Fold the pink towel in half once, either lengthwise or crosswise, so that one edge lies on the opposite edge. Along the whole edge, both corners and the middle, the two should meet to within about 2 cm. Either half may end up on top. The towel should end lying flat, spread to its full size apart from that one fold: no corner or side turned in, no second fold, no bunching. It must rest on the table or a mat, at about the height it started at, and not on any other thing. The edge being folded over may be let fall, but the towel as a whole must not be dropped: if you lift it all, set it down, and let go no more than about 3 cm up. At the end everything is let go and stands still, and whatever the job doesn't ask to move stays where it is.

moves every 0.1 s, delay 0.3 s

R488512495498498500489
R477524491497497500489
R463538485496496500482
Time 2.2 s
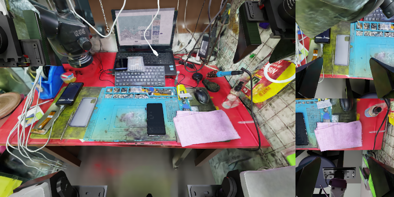C548 R565540322499588548600501500087 L428542322499557582600498503087

R457539483499497499488
R457540484502499498481
R460542488502501498488
R463546492502502499482
R465549494502502499488
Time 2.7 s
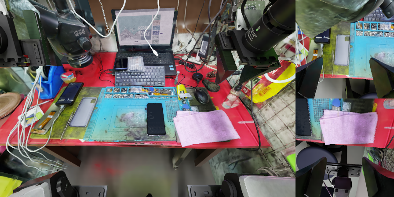C548 R547559313494593537599502513057 L428542322499557582600498503087

R469553496503502499483
R471554498503502500489
R476555501504502501494
R479555504504502501500
R483545506505502501500
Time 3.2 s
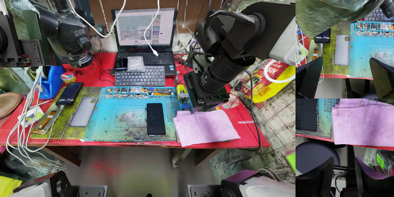C548 R533584306495595529598500519033 L428542322499557582600498503087

R486537508505503501500
R491519510505503501500
R495508510505503501500
R498502508504503500500
R500502503502502499500
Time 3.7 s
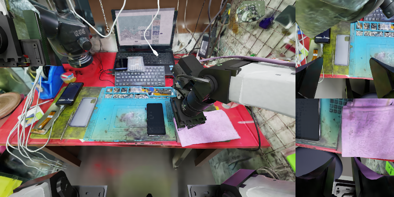C548 R528600305493595530598501519032 L428542322499557582600498503087

R502502500
R503503499
R503503499
R502502499
hold
